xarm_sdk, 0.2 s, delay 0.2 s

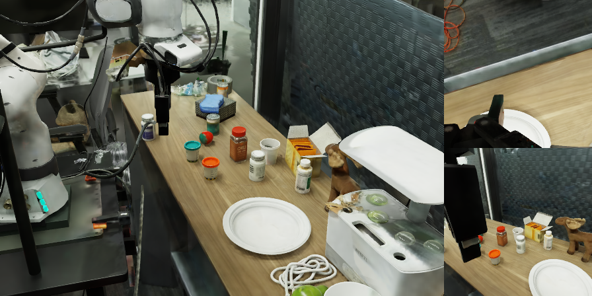R 329 -178 278, -2 6 -100, 15 99 5, 83. Camera 229 -1097 745, 22 84 -50, 97 -24 1
arm.set_servo_cartesian([328.7, -178.1, 278.4, 176.9, -1.6, 171.5])
arm.set_gripper_position(845)

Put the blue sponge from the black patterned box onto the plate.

arm.set_servo_cartesian([346.9, -136.9, 280.0, 177.0, -1.5, 176.3])
